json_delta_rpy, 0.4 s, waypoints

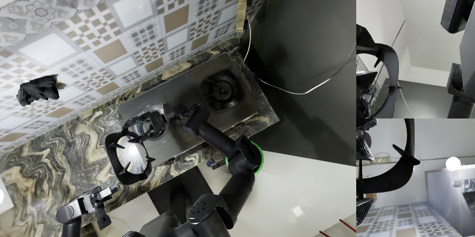R 402 -98 428, 9 98 19, 99 -7 -11, 56. L 235 59 413, 8 -79 61, -16 -62 -77, 33. Camera 290 -283 1146, 9 -5 -100, -50 -87 -1

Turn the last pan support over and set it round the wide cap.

{"right": {"position": {"x": 37.6, "y": -34.8, "z": -72.6}, "rotation": {"roll": -25.9, "pitch": -0.2, "yaw": 1.9}, "grip": 0.15}, "left": {"position": {"x": -0.1, "y": -0.3, "z": 0.0}}}
